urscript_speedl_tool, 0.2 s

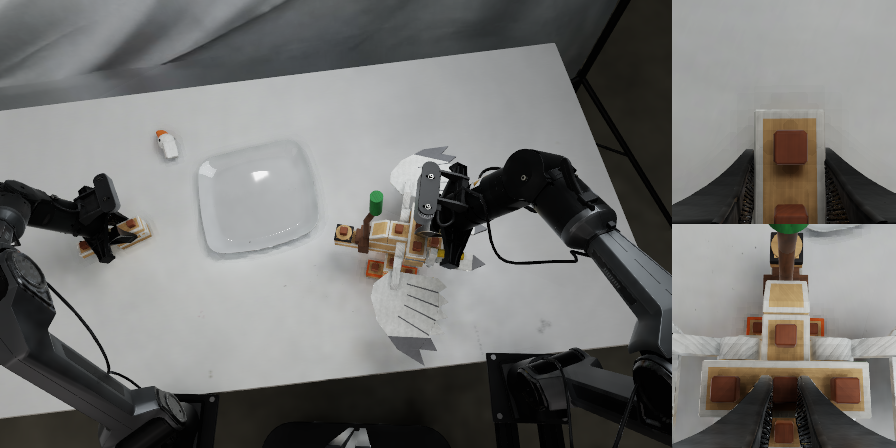R 106 665 281, -49 87 9, 19 0 98, 13. L -465 802 345, 34 92 18, 45 0 -89, 31. Camera 840, -5 92 40, 100 6 0

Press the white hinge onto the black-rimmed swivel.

speedl(in_tool([0.027, -0.011, -0.016, 0.14, -0.10, -0.02]), a=5) # right
rq_move(255) # right
speedl(in_tool([0.038, 0.003, -0.082, 0.01, -0.01, -0.01]), a=5) # left
rq_move(255) # left
